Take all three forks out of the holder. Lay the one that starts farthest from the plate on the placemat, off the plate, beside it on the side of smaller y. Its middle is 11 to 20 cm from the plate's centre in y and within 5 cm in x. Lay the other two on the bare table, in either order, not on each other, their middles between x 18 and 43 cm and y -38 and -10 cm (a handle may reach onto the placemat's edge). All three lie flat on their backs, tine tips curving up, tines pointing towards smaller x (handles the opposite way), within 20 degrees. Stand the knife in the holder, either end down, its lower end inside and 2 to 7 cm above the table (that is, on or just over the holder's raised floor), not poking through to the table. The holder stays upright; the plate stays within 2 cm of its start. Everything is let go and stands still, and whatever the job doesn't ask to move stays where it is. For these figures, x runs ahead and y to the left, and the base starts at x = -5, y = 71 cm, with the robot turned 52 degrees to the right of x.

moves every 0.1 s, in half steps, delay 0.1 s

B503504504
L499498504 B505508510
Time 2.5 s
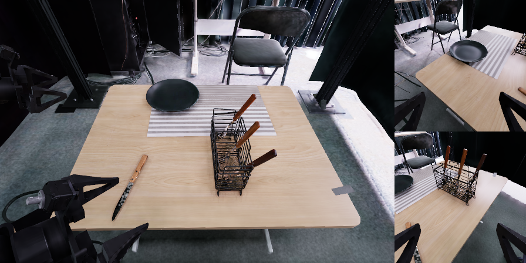C548 R470585288572533561564502423099e387600207 L401588373575535557561498421099e302600310

L499498504 B508512516
L499498504 B511515518
L498498506 B512517520
L498498506 B512517520
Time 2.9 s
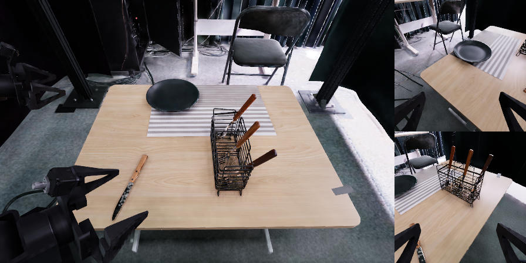C548 R468585295570533563566502425099e388600211 L397588378573535559563498423099e300600312

L499498504 B512517519
B512517519
B512517519
B512517520
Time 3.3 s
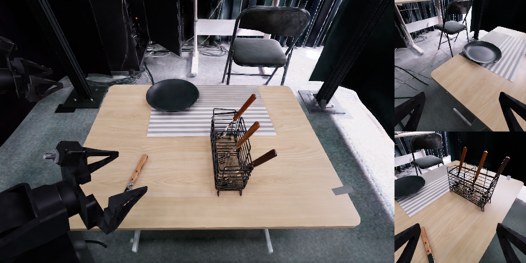C548 R466585306568533566569502428099e388600218 L392588386571535561566498425099e297600316

B512517520
B512517520
B512517520
B512517519
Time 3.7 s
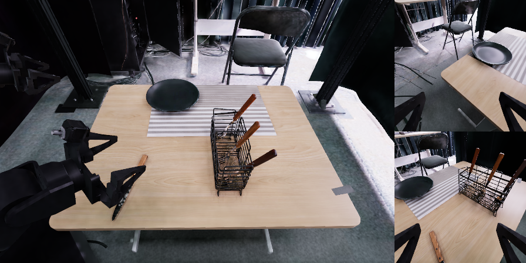C548 R463585316565533568572502430099e389600226 L386588393568535564569498428099e294600320

B512517519
B512517519
B512517519
B512517520
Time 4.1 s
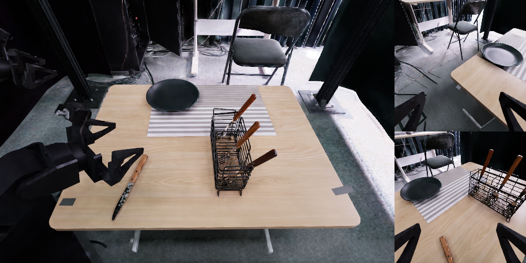C548 R459585327563533571574502433099e389600233 L379588401566535567572498430099e290600324

B512517520
B512517520
B512517519
B512517519
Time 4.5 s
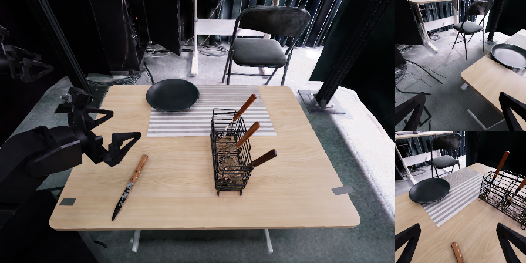C548 R456585337560533573577502436099e389600241 L373588408563535569574498433099e287600328

B512517519
B512517520
B512517520
B512517520
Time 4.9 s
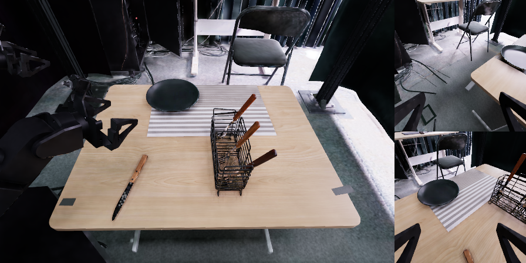C548 R452585347557533575579502439099e388600248 L366588414561535572577498436099e283600331

B512517520
B512517519
B512517519
B512517519
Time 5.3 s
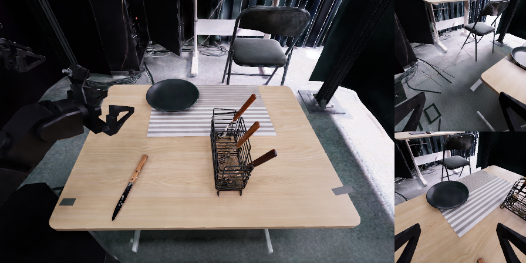C548 R447585356554533577582502442099e388600256 L359588421558535574579498439099e279600335

B512516519
B512516520
B512516520
B512517519
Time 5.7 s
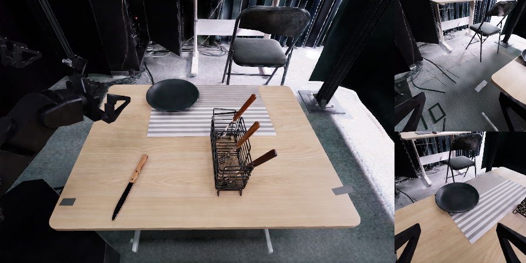C548 R442585366551533579584502445099e387600263 L352588427555535576582498442099e276600338

B514515519
B516512519
B518510519
B519508519
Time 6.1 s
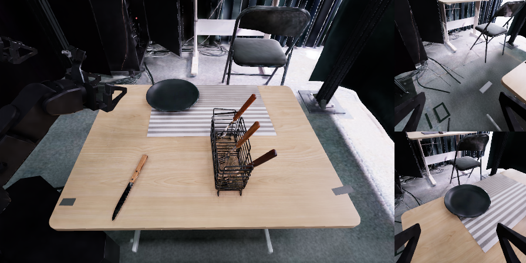C548 R438585375548533581586502448099e386600271 L345588433552535578584498445099e272600341

B519508519
B519508519
B519508519
B519508520
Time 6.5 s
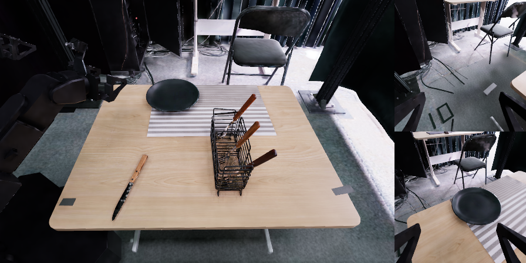C548 R435585385545533583588502452099e388600278 L341588439549535580586498448099e271600344

B519508520
B519507520
B519507519
B519507519
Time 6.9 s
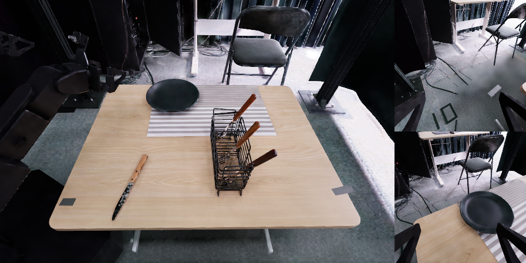C548 R432585394542533585589502455099e389600286 L335588445546535582588498452099e270600347

B519507519
B519508519
B519508519
B519508519
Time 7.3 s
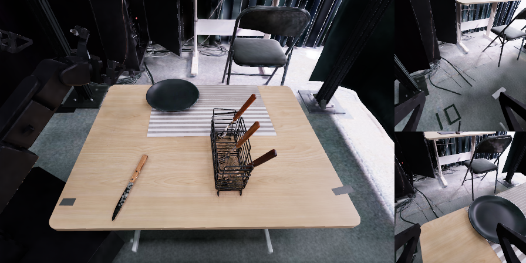C548 R429585403539533586591502459099e390600293 L330588450543535583589498455099e268600350

B519508519
B519507519
B519507519
B519507519
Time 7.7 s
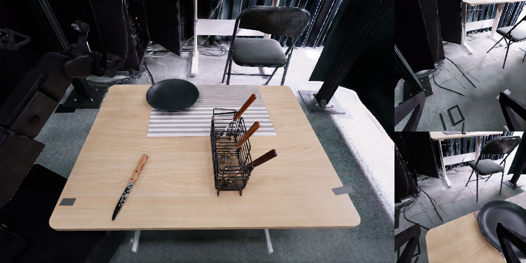C548 R425585412535533588592502462099e390600301 L325588455540535585591498458099e267600353

B519507519
B519508519
B519508519
B519508519
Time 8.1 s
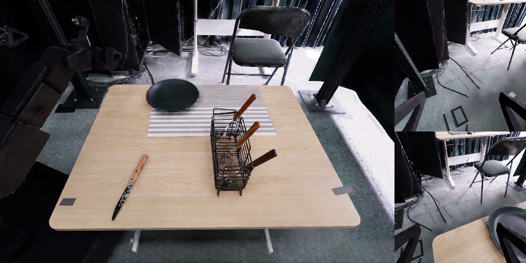C548 R421585421532533589594502465099e390600308 L320588460537535586592498462099e265600356

B519508520
B519507520
B519507520
B519507519
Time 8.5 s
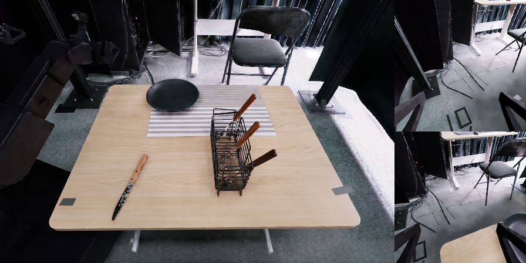C548 R417585430529533590595502469099e390600316 L314588465533535588594498465099e263600359

B519507519
B519504517
B519501516
B520498515
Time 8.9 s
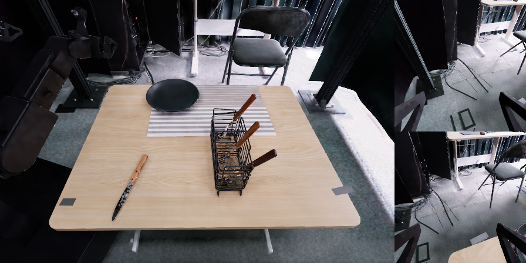C548 R413585438525533591596502473099e390600323 L308588470530535589595498469099e262600362

B520496515
B520495514
B520495514
B520495514
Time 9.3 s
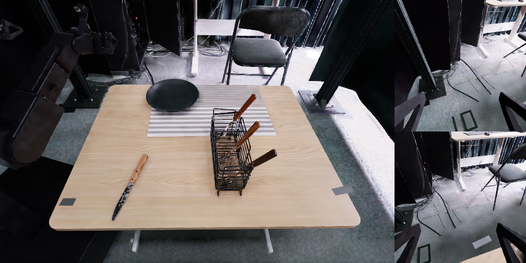C548 R412585444523533592597502475099e392600329 L307588473528535590596498471099e263600364

B520495514
B520495514
B520495514
B520495514
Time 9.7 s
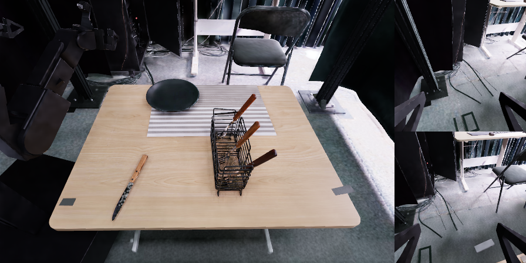C548 R411585452520533592598502478099e395600336 L305588477525535590597498474099e264600367

B520495514
B520495514
B520495514
B520495514
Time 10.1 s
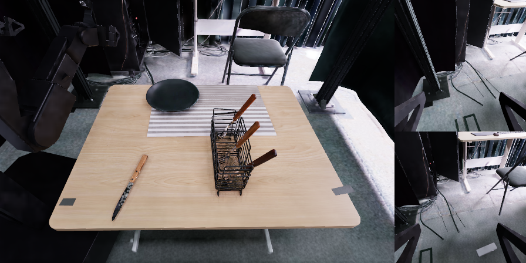C548 R410585459518533593598502481099e397600342 L303588481522535591597498477099e266600370

B520495514
B520495514
B520495514
B520495514
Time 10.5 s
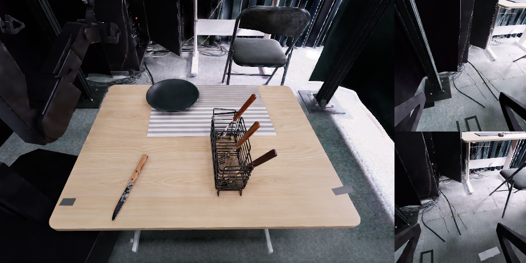C548 R408585465515533593599502484099e399600349 L301588485520535592598498480099e267600372

B520494514
B521494514
B521494514
B521495514
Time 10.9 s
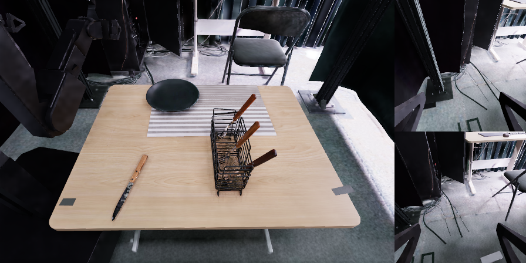C548 R407585472512533594599502486099e401600355 L299588488517535592598498483099e268600375

B521495514
B520495514
B520495514
B520495514
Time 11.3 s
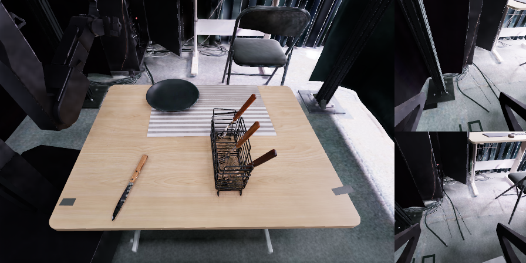C548 R405585479510533594599502489099e403600362 L297588492515535593599498485099e270600378

B515496510
B511497506
B506499503
hold
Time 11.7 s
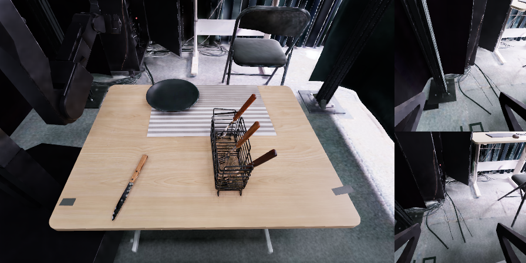C548 R404585483508533594600502491099e404600366 L296588495513535593599498487099e270600380

hold
hold
hold
R524498481498510500460
R550496464498520500460
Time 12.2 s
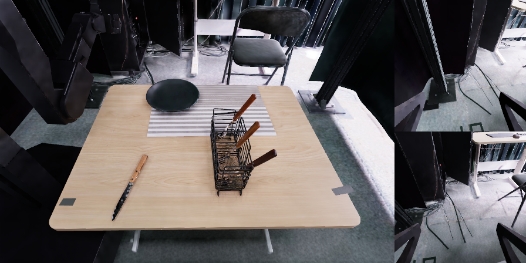C548 R405586483509534594599502490086e404600366 L296588495513535593599498487099e270600380

R564490450498524500460
R543496458498516500472
R542492461498516500487
R553492455498522500500
